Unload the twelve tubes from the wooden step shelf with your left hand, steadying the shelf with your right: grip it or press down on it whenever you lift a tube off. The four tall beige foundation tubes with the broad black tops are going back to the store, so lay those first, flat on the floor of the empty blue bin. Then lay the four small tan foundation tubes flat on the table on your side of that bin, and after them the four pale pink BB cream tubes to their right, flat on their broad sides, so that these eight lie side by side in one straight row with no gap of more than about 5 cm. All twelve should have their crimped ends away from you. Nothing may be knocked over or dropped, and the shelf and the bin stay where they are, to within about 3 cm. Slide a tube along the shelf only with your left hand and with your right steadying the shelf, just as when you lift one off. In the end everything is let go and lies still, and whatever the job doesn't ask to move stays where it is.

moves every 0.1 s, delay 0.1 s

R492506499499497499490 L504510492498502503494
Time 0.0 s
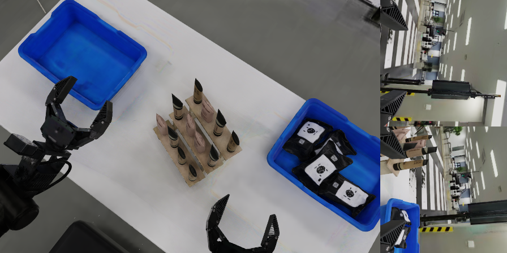C572 R533701273538507592592510461103e463694141 L447685335555475579580490441103e352697223

R484512498498494499490 L508520484497505505494
R471525495496488499467e520487477 L515535470494509509478e470490507
R463532493494485498472e526484474 L520546462492511512480e463488512
R456540491493482497460 L523551455491512514469
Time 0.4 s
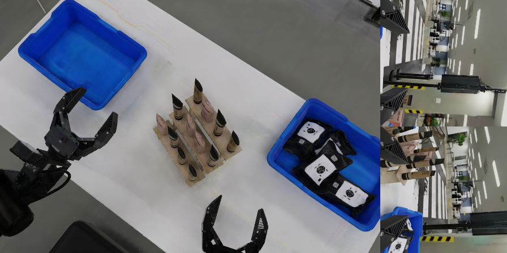C572 R523709272525510596597506475076e467691136 L452697325565488575575495434086e346695224

R452541491493482497468 L523552453491512513478
R454541491493484498460 L523552453491512512470e485494508
R455538492494485498466 L522553455492511512479e488496512
R464531493496489499460 L519545462494508509473
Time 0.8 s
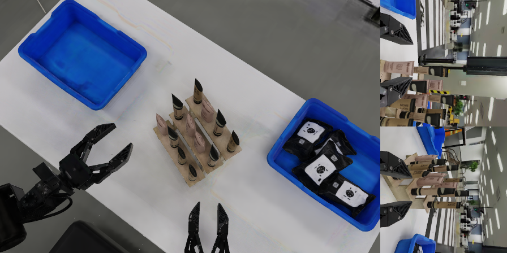C572 R504723269502518598600501498031e472687131 L460719307577509563564499423053e339692226

R472525494497493500470 L516536468495506506481
R479517496498495500483 L511526478497504504488
R484513497499497500500 L508519485499502503495e501502508
R492507498 L505509493e499501508
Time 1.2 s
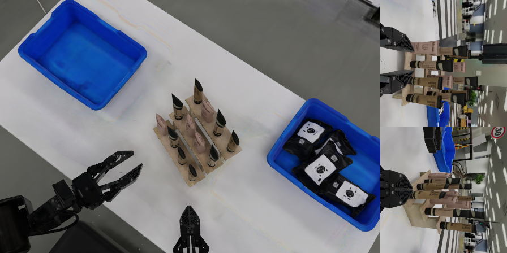C572 R496731268494520598600500506000e472687131 L465730298579517559560500420035e339692227

R497503499 L503503496
hold
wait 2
R501505510 L506502504
R502509521500499500500 L511503508
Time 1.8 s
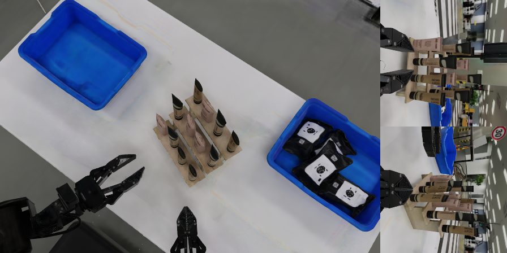C572 R495732269494521598600500506000e472689133 L466731297579517558559500419035e341693229

R503510530 L519503514500499500500
R503511534 L523504517499498500500
R502510528 L522502516e518511520
R502508521 L518502513500499500500e513508522
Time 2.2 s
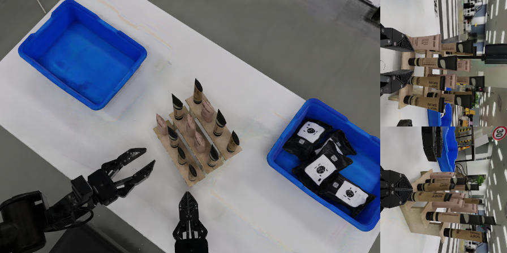C572 R496737280494521598600500507000e474693141 L474732303578518560561499421035e347697232

R502508513 L514503509
R501508508e509503509 L512503507
R500505504e508500504 L506502504
R500502501 L503500501e501501507
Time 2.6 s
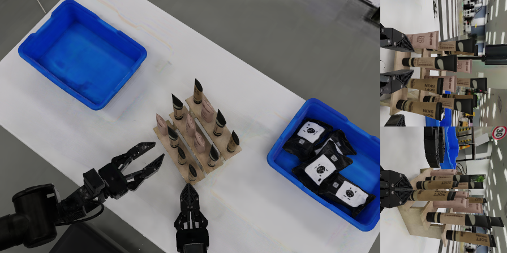C572 R497740283493521598600500507000e475695146 L478733306578517560561500421035e351699237

Le499500505
hold
hold
R501501500
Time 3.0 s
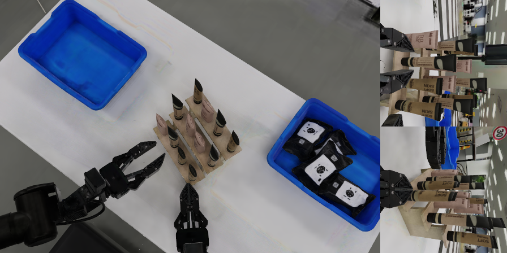C572 R497740283493521598600500507000e476695146 L479733306578517560561500421035e351699238

hold
hold
hold
R500506501
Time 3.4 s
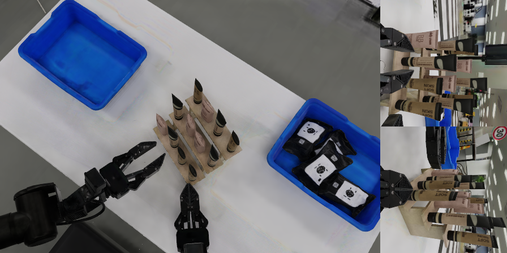C572 R497740283493521598600500507000e476696146 L479733306578517560561500421035e351699238

R500508501
R499507500
R500507498
R500507498
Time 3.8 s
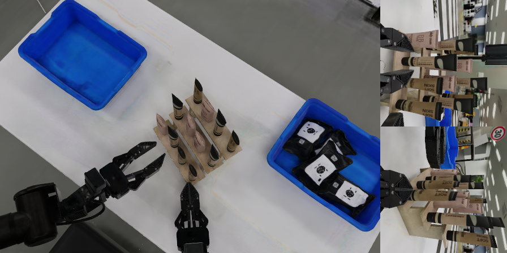C572 R497740284493519598600500507000e476696147 L479733306578518560561500421035e351699238

R499508498
R499508498
R500508498
R500508498
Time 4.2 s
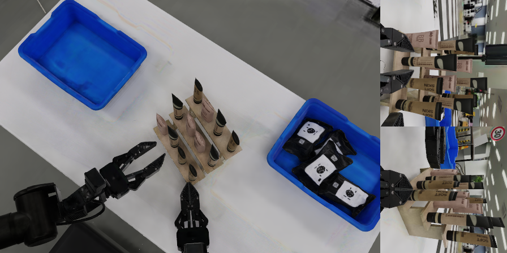C572 R497740284493519598600500507000e476696147 L479733306578517560561500421035e352699240

R499508498
R499507498
R499507498
R500508498
R500508498
R499508498 L507504506500504500500
R499508497 L515508512500508500500
R499508497 L519508519501506500500
R500508497 L520508520501503500500
R500508497 L516506514e515503520
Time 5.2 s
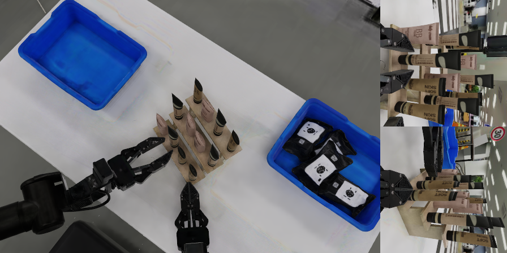C572 R497740284493519598600500507000e476696148 L486737311583518553554500416035e356700245

R499509498 L512504509e509501518
R499509498 L507503504501501500494
R500509497 L503501502500500499494
R500509497 L500500501500500500488
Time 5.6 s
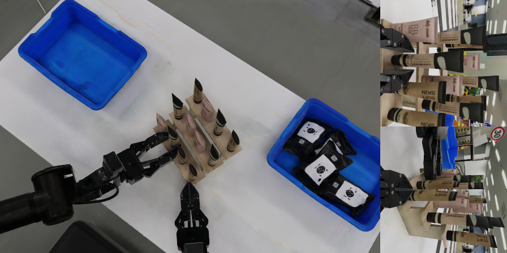C572 R497740284493518598600500507000e476696148 L489738313583517553553500415030e359701250

R499508497 L500499500500500500488e498499507
R499508497 L500498500500500500488e497498509
R500509497 L501497500500500499488
R500509497 L501489500500500499494
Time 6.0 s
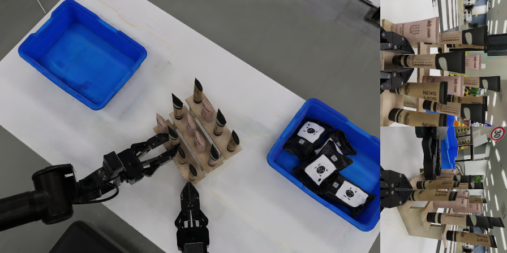C572 R497740284493518598600500507000e476696148 L489738313583517553553500415026e359700252

R499509497 L500482501500500500494
R499509497 L499486501500500500494
R500509497 L499494501500500500504
R500509497 L498501500
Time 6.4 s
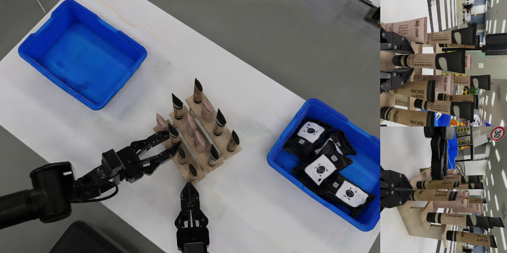C572 R497740284493518598600500507000e476696148 L490733313584517552553500415026e358700252

R499509497
R499509497
R500509497
R500509497
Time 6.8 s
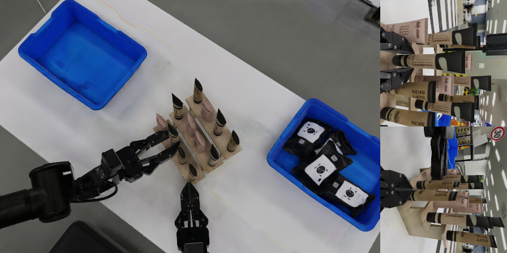C572 R497740284493518598600500507000e476696148 L489733313583518552553500415026e357700252

R499509497
R499509497
R500509497
R500509497
R499509497 L489499496
R499509497 L478498492499499501500
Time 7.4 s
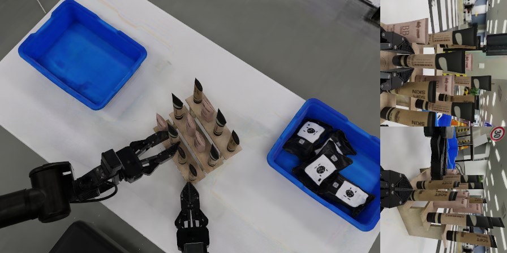C572 R497740284493518598600500507000e476696148 L488733313584517552553500415026e354698252

R499509497 L459496499495497504500
R500509497 L447490508493497507500
R500509497 L441483523492496509500
R499509497 L442481531491495510500
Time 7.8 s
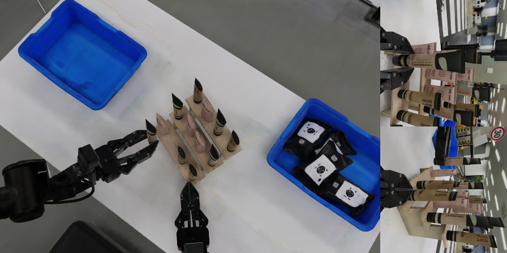C572 R497740284493518598600500507000e476696148 L469731316579531553557497418026e340692254

R499509497 L444478538491495511500
R500509497 L446479541490495512500
R500509497 L447479546490494513500
R499509497 L447481548490494513500e492483526
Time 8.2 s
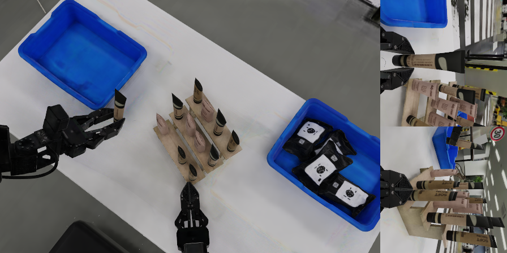C572 R497740284493518598600500507000e476696148 L447726330567554551563493423026e329682263

R499508497 L448481551490494513500e499485530
R500508497 L448482553490493513500
R500508497 L447486555490492513500
R499508497 L447490554489492514500
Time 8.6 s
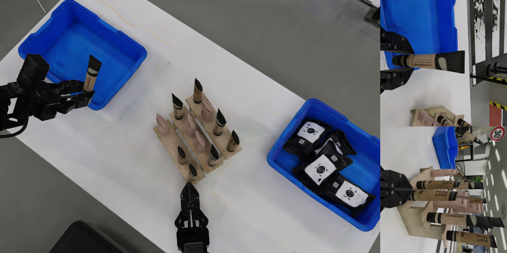C572 R497740284493518598600500507000e476696148 L427721348551574544570494429026e329674277

R499509497 L447498553488493514500
R499509497 L448504553488493514500
R500509497 L452519546488493513500e515463540
R500509497 L458527542489493511500e520469535
